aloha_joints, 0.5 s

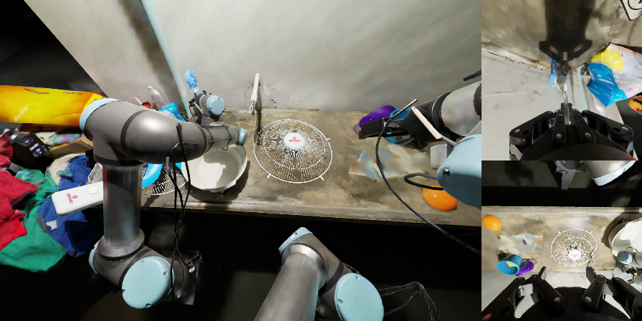R joints 46 -127 111 -94 -70 -41, 369 -322 420, 47 2 -88, 0 100 2, 88. L joints 70 -47 92 -182 -41 -32, 829 328 164, 71 55 -45, -59 80 5, 10. Camera 71 -1 772, 51 8 -86, 7 -100 -5
[1.218, -0.825, 1.614, -3.177, -0.711, -0.559, 0.12, 0.796, -2.225, 1.944, -1.640, -1.225, -0.708, 1.00]

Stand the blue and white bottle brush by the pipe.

[1.227, -0.812, 1.601, -3.184, -0.716, -0.553, 0.00, 0.796, -2.225, 1.944, -1.640, -1.225, -0.708, 1.00]
